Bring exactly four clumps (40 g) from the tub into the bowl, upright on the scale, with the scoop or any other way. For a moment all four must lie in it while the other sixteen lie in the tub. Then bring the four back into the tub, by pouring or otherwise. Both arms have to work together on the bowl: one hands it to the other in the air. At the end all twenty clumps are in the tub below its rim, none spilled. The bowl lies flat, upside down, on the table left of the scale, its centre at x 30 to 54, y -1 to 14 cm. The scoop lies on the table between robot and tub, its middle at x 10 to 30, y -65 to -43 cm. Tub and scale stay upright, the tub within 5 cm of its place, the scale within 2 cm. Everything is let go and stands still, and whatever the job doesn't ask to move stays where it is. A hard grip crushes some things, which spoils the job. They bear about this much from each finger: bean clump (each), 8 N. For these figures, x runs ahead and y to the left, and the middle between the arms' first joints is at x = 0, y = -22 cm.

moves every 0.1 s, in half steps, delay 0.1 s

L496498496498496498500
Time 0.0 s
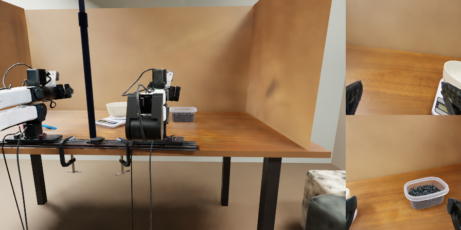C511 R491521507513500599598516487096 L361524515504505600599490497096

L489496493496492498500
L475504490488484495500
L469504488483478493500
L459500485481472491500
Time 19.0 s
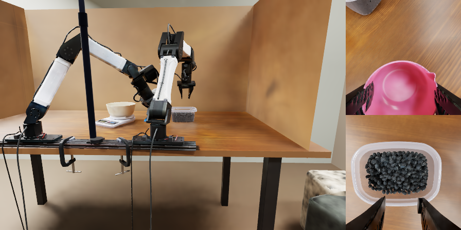C511 R517537551498597523600502502033 L481551508547583530551502414070

L571520488500512494490
L572516494501510492490
L574520496501510492490
L561518491500510494490
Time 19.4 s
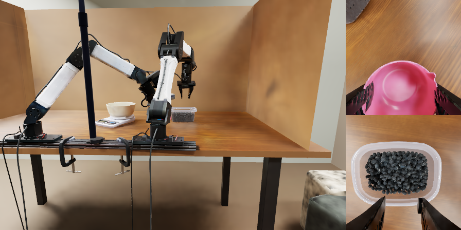C511 R517537551498597523600502502033 L490557509548583528548502412070

L547516488500508494490
L539510487499508492490
L535508485499506492490
L531508486500506494490
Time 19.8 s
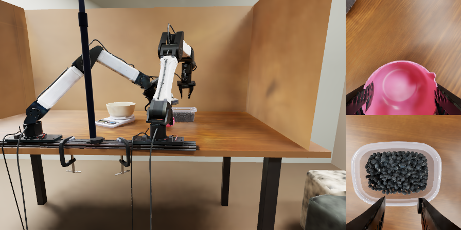C511 R517537551498597523600502502033 L493563510548583527546502411070

L529508486500506494490
L531502486500506494490
L529502484500506494490
L527502484500506494490
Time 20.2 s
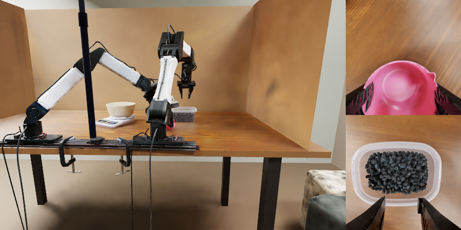C511 R517537551498597523600502502033 L494566510548584527546502411070

L525506482500506494490
L521508482498506496490
L519508480498506496490
L517508481498506498490
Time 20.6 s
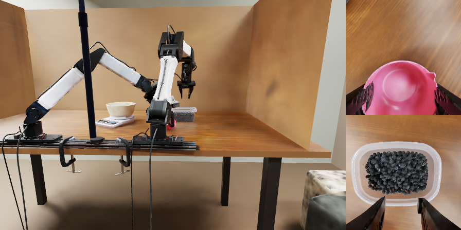C511 R517537551498597523600502502033 L495566511549583528546502411070

L517508481
L517508481
L517508481
L515508481
L517508481
L517508481
L517508481
L517508481
L517508481
L517508481
L515506483
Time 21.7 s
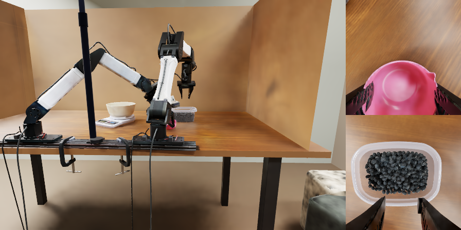C511 R517537551498597523600502502033 L495566510550582527545502411070

L509508485
L503508492
L500508496
L500508496
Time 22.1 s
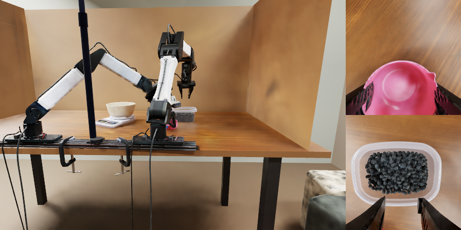C511 R517537551498597523600502502033 L497566509551582526544502410070

L500508496498500500527
L500508496498500500527
L500506496498500500522
hold
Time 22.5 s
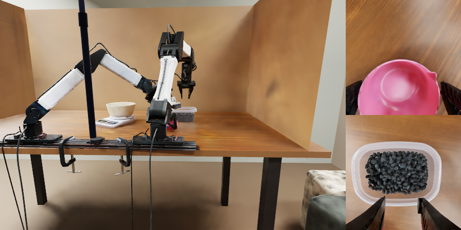C511 R517537551498597523600502502033 L497567508550583526544501410095

L502492500
L502492500
L500478500
L498464500502498496500
L488438495
L477410490504498494500
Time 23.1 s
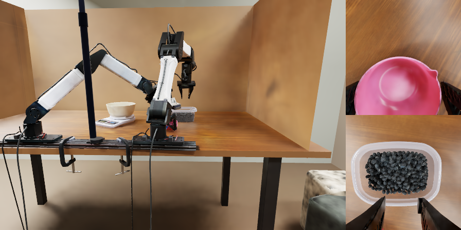C511 R517537551498597523600502502033 L496568508549584525544501410095

L473392490503498492500
R502500502498500498491 L469366494507496485500
R504502504496498496491 L464358499509494481500
R505502508496498494500 L452366500509492483500
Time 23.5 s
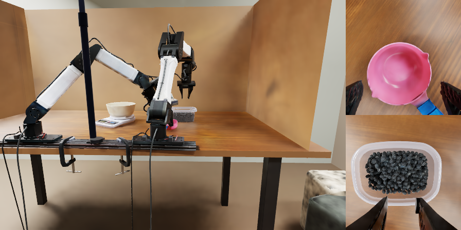C511 R517537552498597522600502502027 L491561505549584524543501410095

R504502506 L462396501507492487500
R509504509493498490500 L448412506509490485500
R515506513487498487500 L430422507511486485500
R520512519483498483500 L414418509511484483500
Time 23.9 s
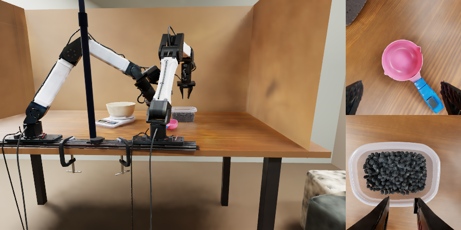C511 R517537553500598519600499503025 L485550503552581526543501410095

R517512513489498487500 L441418515511484483500
R521522514489498485500 L437420519512482479500
R525528514487498483500 L423432522514478477500
R530540520482498481500 L401440520512476479500
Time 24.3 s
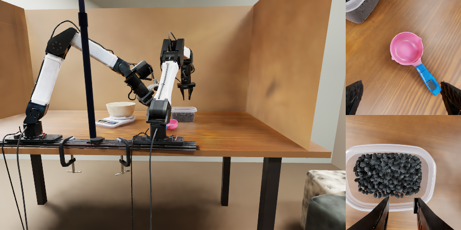C511 R519540556506599511600493504025 L476544501557576531545502411095

R521534510487498485500 L428440524511478483500
R518532505491498489500 L428440526511478481500
R516526501495500492500 L420444522512478479500
R514532501495500492500 L399444520512476479500
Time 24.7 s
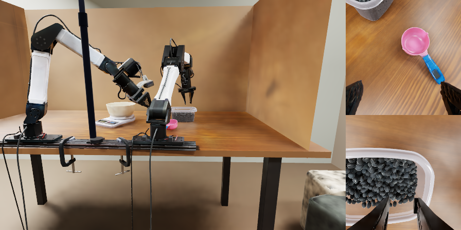C511 R522546557512599504599488506025 L466540501560571537550502413095

R512534499494500494500 L423444522511478481500
R510532495494500496500 L424446524513478481500
R508528497 L414454523513476481500
R508526499 L395456520513474481500
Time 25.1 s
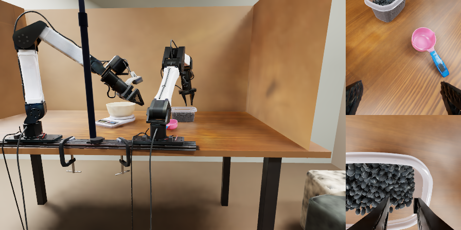C511 R523549558514599503599486506025 L455536501563564543555503416095

R506524498 L421456522511478481500
R506520496 L422458524511476481500
R506514496 L412468523511474483500
R506514496 L396468524513472483500
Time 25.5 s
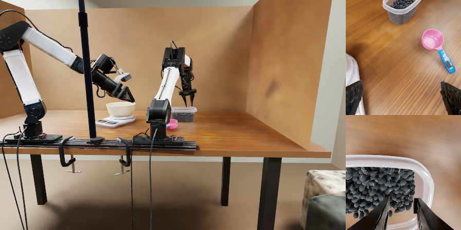C511 R523550559514599503599486506025 L444532501564558550560503420095

R506514496 L420466524511476485500
R506514496 L420472524511474487500
R506514496 L412484523509474489500
R506514496 L396486524509470489500
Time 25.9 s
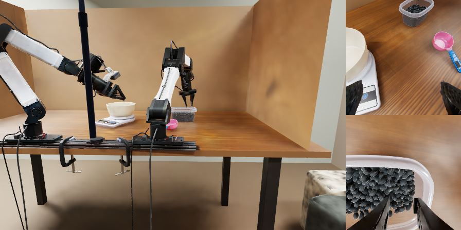C511 R523550559514599503599486506025 L432529503563552558567503426095

R506514496 L418484523509476489500
R506514496 L419488520509476491500
R506514496 L411494521510474493500
R506514496 L397492522511472493500
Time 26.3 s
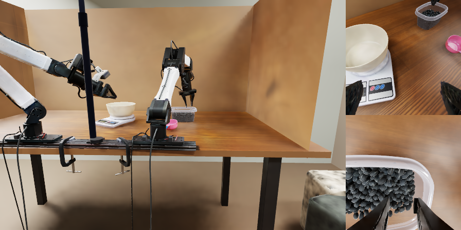C511 R523550559514599503599486506025 L420528505558547566574502433095

R504514494 L419490518510478493500
R503512492 L421494518510480495500
R504508494 L417498517510480495500
R502506494 L405500515510478493500
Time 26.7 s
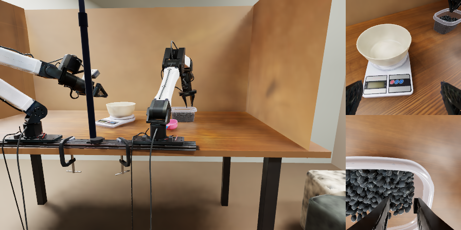C511 R524551559515599503599485506025 L407527509551543575582502443095

R502506494 L433496509510484495500
R502506494 L434498507510486495500
R502504496 L427500510510484495500
R502502496 L413504511510482495500
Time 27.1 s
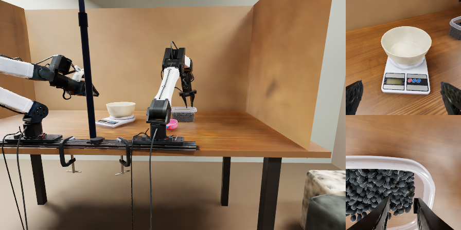C511 R524551559515599502599485507025 L395526512543538582588502453095

R502502496 L417496511511484493500
R502502496 L420498508512486495500
R502502496 L442500503510492495500
R502502496 L450502502508494497500
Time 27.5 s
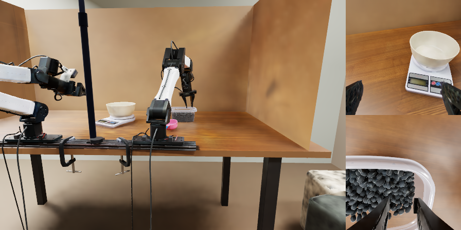C511 R524551559515599502599485507025 L379525515531532589594502466095

R502502496 L454504502508496497500
R502502496 L454504504508494497500
L472500500508498497500
L480498500508500497500
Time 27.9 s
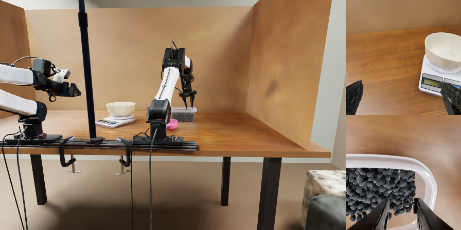C511 R524552558514599501599486507025 L370526516526530592596501472095

R502496502 L478502500506500498500
R502496502 L476506500504498498500
R502496502 L482508499
R500496502 L484508499502498498500
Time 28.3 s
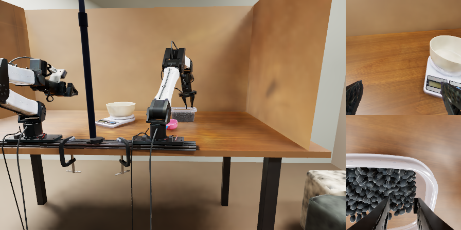C511 R523552558514599501599486507025 L367525517525528593597500474095

R500496502 L486506499
R500496502 L484506499504496498500
R500496502 L482504501506496500500
R500496502 L484506499
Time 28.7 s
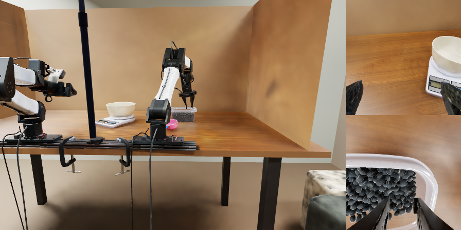C511 R523552558514599501599486507025 L364525518524527593597499475095

R500496502 L490506497
R502496502 L494506496
R502496502 L496504496
R500496502 L494504496
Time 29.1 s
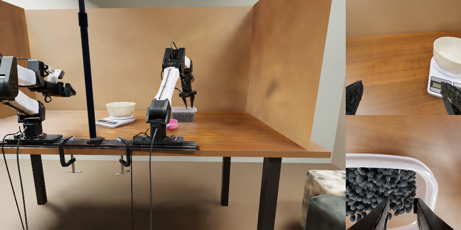C511 R523552558514599501599486507025 L364525518524527593597500475095

R500496502 L494504496
R500496502 L494504496
R500496502 L494504496
R500496502 L494504496
R500496502 L494504496
R500496502 L494502496
R502496502 L496498498
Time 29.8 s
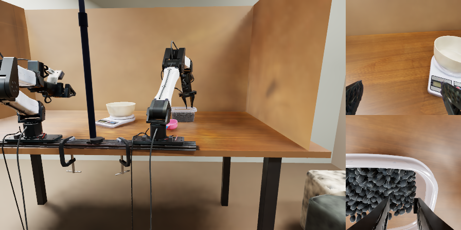C511 R523552558514599501599486507025 L363526518524527593597499476095

R500496502
R500496502
R500496502
R500496502
R500496502
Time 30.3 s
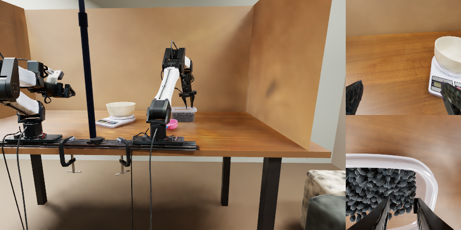C511 R523552558514599501599486507025 L363526518523526594597500476095

R502496502
R502496502
R500496502
R500496502
R500496502
R500496502
R500496502
R500496502
R502496502
R502502502
R502508502
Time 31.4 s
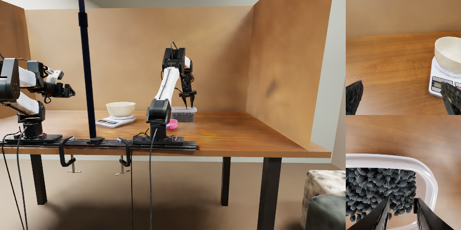C511 R524552558514599501599486507025 L363526518523526594597500476095

R502514502
R502512496
R502514496
R504520496
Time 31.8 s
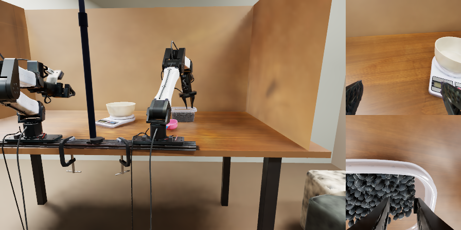C511 R524553559515599503599485507025 L363526518523526594597500476095

R504526494
R503526492
R503526492
R506524494
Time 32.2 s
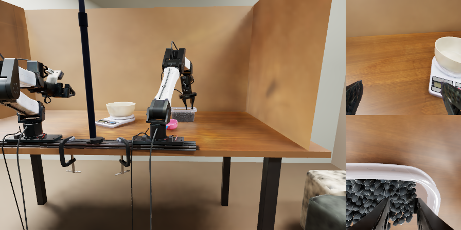C511 R524555559515599503599485507025 L363526518523526594597500476095

R505526492
R507530491
R507532489
R507532491
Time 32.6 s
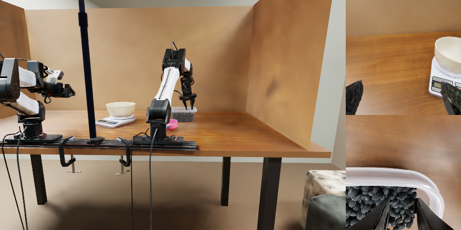C511 R524557560515599504599485507025 L363526518523526594597500476095

R507534491496502500500
R505534492
R507534487
R507532489
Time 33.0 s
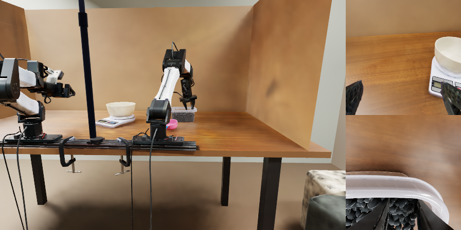C511 R525560560516599505598484507025 L363526518523526594597500476095

R507534487
R505532488494500502500
R505528488494500502500
R505526486494502502500
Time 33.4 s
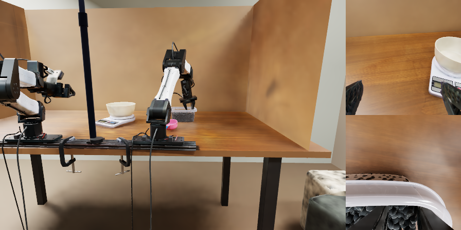C511 R525561561516599505598484507025 L363526518523526594597500476095

R505526486494502502500
R505526486492502503500
R505526486492502503500
R505524486494502502500
R505524486494502502500
R501522484492502503500
R497518484492502503500
R493514483494502502500
R489510483494502502500
R484506481494502502500
R483500483494502502500
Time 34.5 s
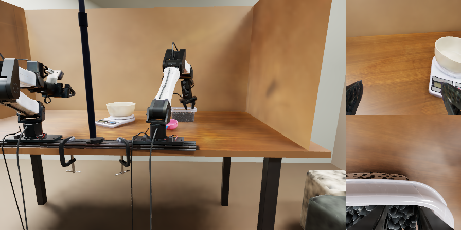C511 R525561560516599505598483507025 L363526518523526594597500476095

R481496483494502502500
R475490490
R471490490
R473496492
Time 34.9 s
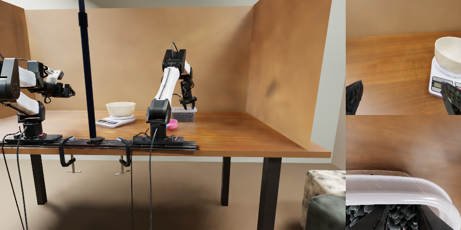C511 R524562559516599503598484508025 L363526518523526594597500476095

R479498492500504504500
R486498495502506504500
R488494499504506502500
R490490501504514504500
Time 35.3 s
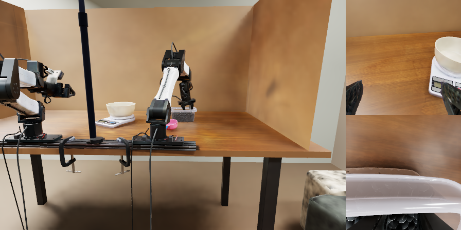C511 R523565557516599501598484508025 L363526518523526594597500476095

R490488501506524506500
R490488501507536508500
R490490501507546510500
R490490503509554511500
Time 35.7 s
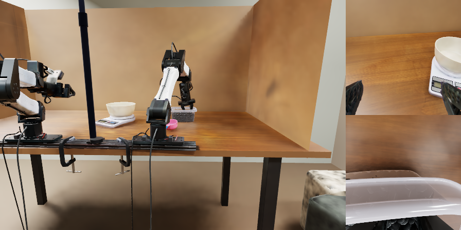C511 R522565557516599501599484498025 L363526518523526594597500476095

R492492505509558513500
R491494509509560513500
R491496511509560515500
R493502509509560515500
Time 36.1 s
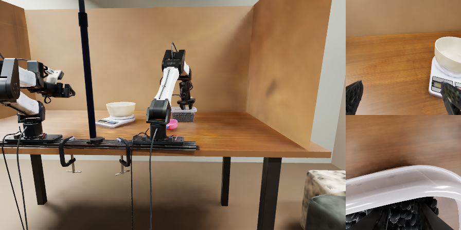C511 R522564557513599500595487473025 L363526518523526594597500476095

R494504506509562515500
R494504506507560515500
R492504505507558515500
R492504507507552513500
